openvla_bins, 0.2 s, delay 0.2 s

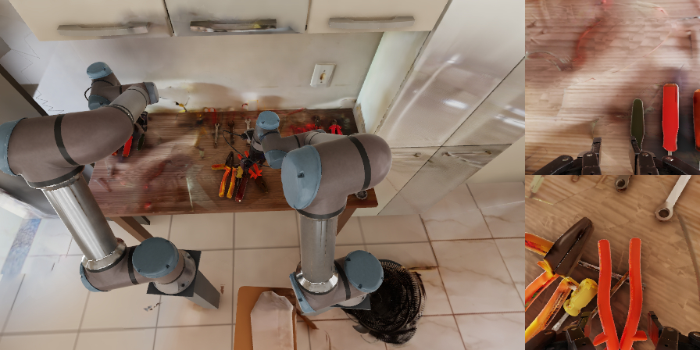R -39 -32 1197, -20 51 84, 83 -36 42, 67. L -540 -205 1215, 10 51 86, -99 8 7, 34. Camera 1047, 0 -51 -86

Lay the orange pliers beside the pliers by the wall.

128 128 127 129 128 128 161 139 130 109 128 135 124 99
